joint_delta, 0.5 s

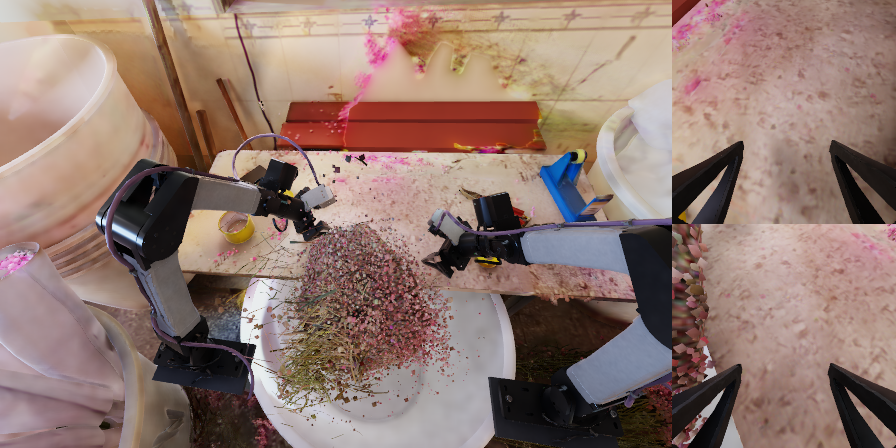R joints 23 100 43 0 -25 -32, 316 -148 45, 29 59 -75, 89 -46 -2, 87. L joints -19 110 57 -4 28 35, 377 147 46, 30 -60 -74, -89 -46 1, 89. Camera -82 -2 725, 54 14 -83, 14 -99 -7

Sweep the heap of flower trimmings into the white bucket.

R504481494497508506501 L498478480494492497501
